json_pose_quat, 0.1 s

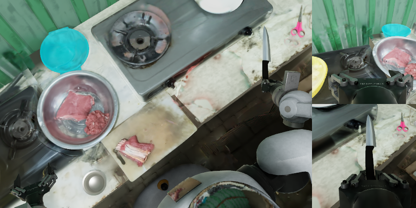R 209 -526 267, 45 -38 -81, -64 -76 0, 24. L 427 350 304, 80 -19 -57, -25 -97 -2, 102. Camera 120 57 1386, 22 -16 -96, -58 -81 0
{"right": {"position": [0.209, -0.526, 0.267], "rotation": [0.104, 0.894, -0.327, 0.289], "gripper": 0.024}, "left": {"position": [0.427, 0.350, 0.304], "rotation": [0.049, 0.878, -0.114, 0.462], "gripper": 0.102}}

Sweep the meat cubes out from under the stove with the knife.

{"right": {"position": [0.193, -0.506, 0.219], "rotation": [0.098, 0.903, -0.303, 0.288], "gripper": 0.000}}
